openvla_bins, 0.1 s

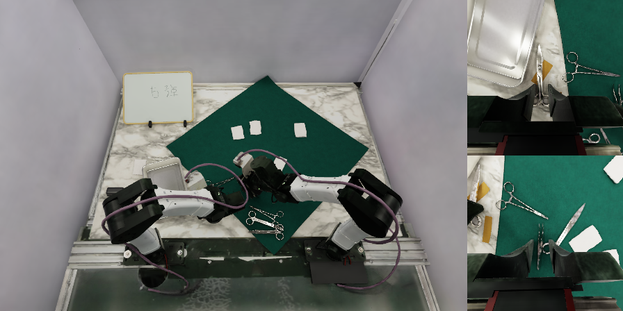R 47 111 994, -58 -4 81, 60 -70 40, 37. L -116 180 969, -39 -13 91, 82 -50 28, 30. Camera 950, 0 -49 -87

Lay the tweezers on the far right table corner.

128 128 128 128 129 128 109 128 128 128 128 128 128 89
